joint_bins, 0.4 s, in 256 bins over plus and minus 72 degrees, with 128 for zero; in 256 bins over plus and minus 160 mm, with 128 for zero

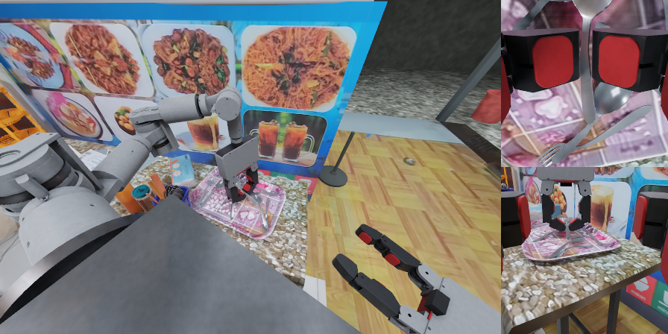R joints -20 39 -32 -87 38 -53 23, 450 -87 177, 27 96 1, 96 -27 1, 106. L joints 1 57 -9 -87 -93 94 -136, 504 337 20, -2 -10 -99, 98 -19 0, 1. Torso joints 495. Base. Head 35 43. Camera 123 32 665, 60 42 -68, 58 -82 0

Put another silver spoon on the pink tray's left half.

128 128 128 128 128 128 128 255 123 127 126 128 124 133 128 0 128 128 128 128 128 128
